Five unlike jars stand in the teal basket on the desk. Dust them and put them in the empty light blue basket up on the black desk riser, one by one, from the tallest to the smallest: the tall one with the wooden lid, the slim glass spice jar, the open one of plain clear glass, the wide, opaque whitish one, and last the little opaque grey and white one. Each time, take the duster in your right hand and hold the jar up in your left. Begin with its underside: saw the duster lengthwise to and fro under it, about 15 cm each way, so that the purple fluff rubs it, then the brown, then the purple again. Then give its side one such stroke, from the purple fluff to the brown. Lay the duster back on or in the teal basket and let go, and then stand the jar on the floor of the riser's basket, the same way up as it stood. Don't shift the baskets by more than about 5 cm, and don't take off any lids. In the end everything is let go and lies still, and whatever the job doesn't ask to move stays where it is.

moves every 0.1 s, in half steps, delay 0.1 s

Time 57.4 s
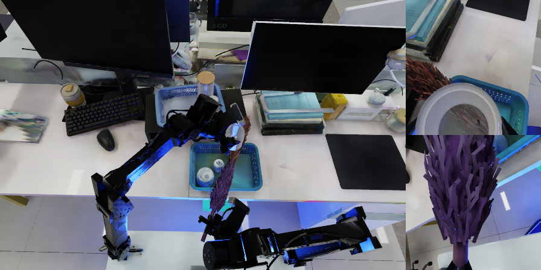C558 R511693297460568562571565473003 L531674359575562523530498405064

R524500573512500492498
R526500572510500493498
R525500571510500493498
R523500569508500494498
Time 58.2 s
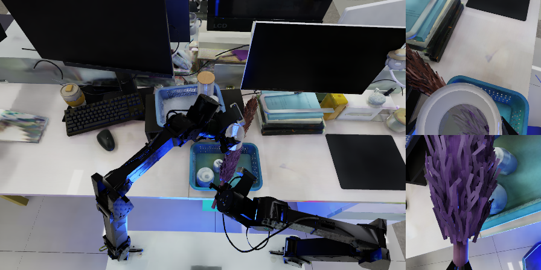C558 R518695321464567564572564474003 L531674359575562523530498405064

R521502527506500498498
R528510509506500498498
R543512495
R555512488
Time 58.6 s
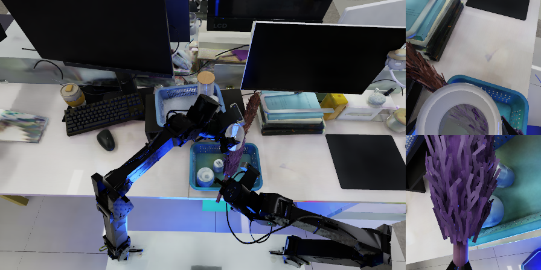C558 R523697323463566566572565476003 L531675359575563522530498405064

R560492485
R559480483
R538450491499496496498
R517426496498494494498
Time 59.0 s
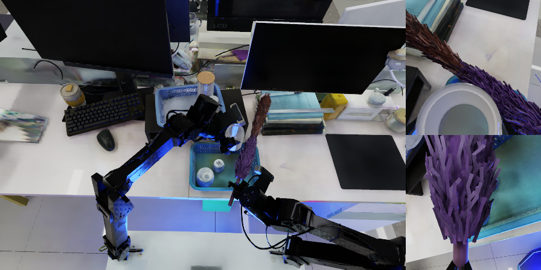C558 R532693320463565566571566476003 L531675359575563522530498405064

R491442504501490494498
R480476506500486493498
R480502485497488492498
R480500465499492496498
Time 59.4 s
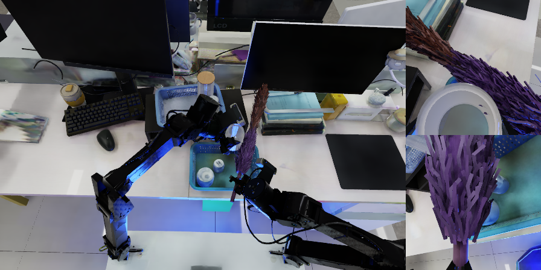C558 R530684320460566564574564480003 L531675359575563522530498405064

R480502443
R475502432
R473502426496498501498
R474502428
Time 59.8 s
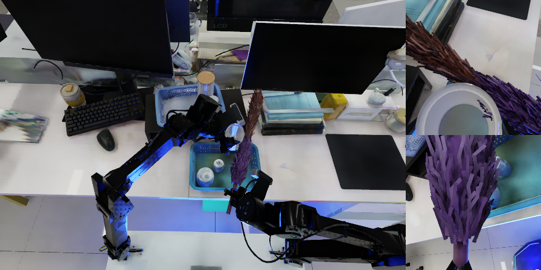C558 R526684309459566563575564482003 L531675359574563523531498405064

R476504427 L502498496
R478506430497498499498 L503498498
R488504455 L503496498
R491502462 L502496499
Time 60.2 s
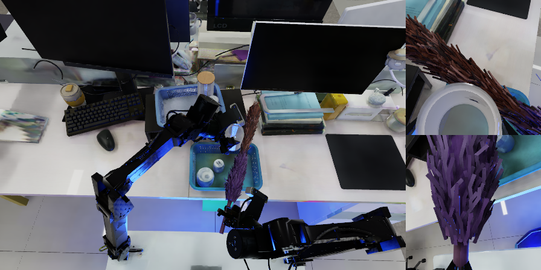C558 R521685296457566562574565482003 L531675359574563523531498405064

R491500462 L502496499
R492502464 L502496499
R495502472
R499500484
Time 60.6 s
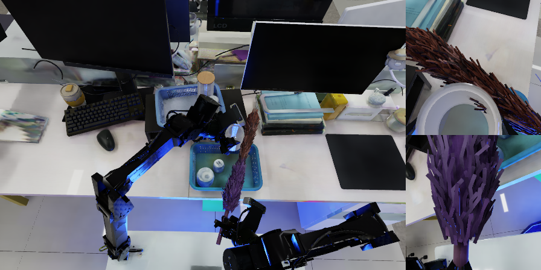C558 R519685290457567561574565481003 L531675359574563522530498405064

R499500488
R499500488504498495498
R499500488504498495498
R499498488505498497498
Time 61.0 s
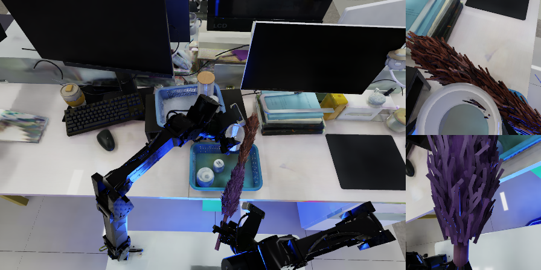C558 R518686287457567560574565480003 L531675359575563522530498405064

R498498487505498497498
R498498490507498495498
R499498496507498495498
R502498499507498495498
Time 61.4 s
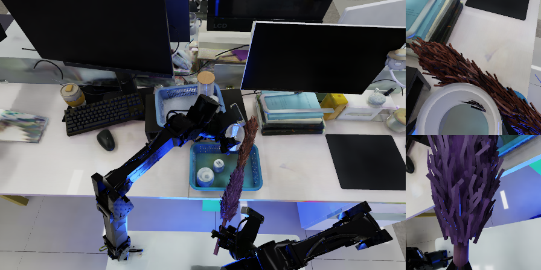C558 R517686284457567560574565480003 L531675359575563522530498405064

R502498503507498495498
R503498505507498495498
R503498505507498495498
R503498505507498495498
R503498505507498495498
R503496505507498495498
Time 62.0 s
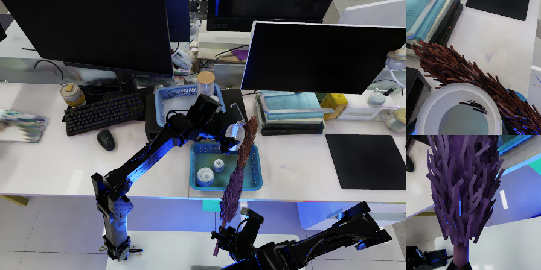C558 R517686284457567560574564481003 L532675359575562522530498405064

R501496504
R501496504
R499496503
hold
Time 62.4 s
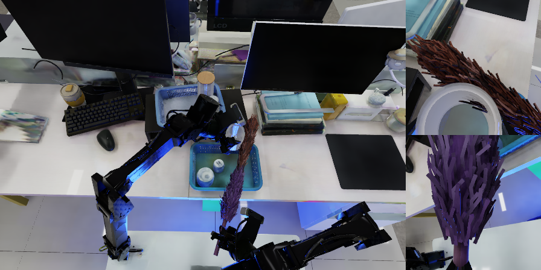C558 R518686284458567561575564482003 L532674359575562522530498405064

hold
hold
hold
hold
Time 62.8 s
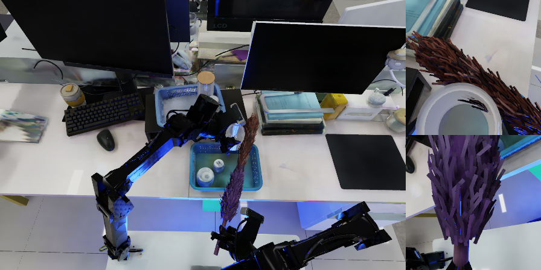C558 R518685284457566561575564483003 L532675359575562522530498405064

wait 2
R506510505 L487498506500496500490
R510520510 L477496513500492500490
R518538519497502502498 L457488530500484500490
R523550526493504505498 L442482540500476500490
R525556529492504503498 L430484551501470502490
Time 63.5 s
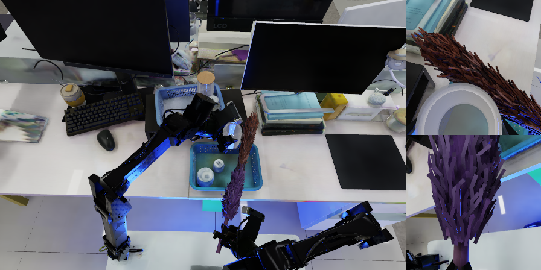C558 R520690287457566562576563485003 L528673361574562525534497406064

R524558527491502504498 L430486551501468502490
R523562526488500504498 L432492552499466503490
R520560525488500504498 L433496554499464503490
R517560525488500504498 L435500557501458502490
